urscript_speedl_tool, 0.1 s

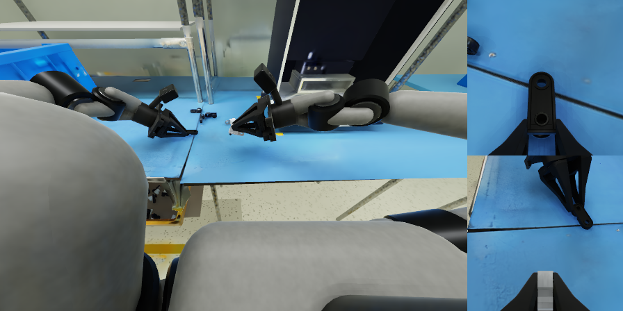R 8 205 302, -92 36 13, 12 -5 99, 10. L -165 278 374, 67 70 25, 34 2 -94, 17. Base. Camera 296, 0 72 69, 100 0 0

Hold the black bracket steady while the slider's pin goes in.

speedl(in_tool([0.000, 0.000, 0.000, 0.00, 0.00, 0.00]), a=5) # right
rq_move(255) # right
speedl(in_tool([-0.004, 0.000, -0.002, 0.00, -0.05, -0.02]), a=5) # left
rq_move(255) # left
set_base([0.000, 0.000, 0.00])
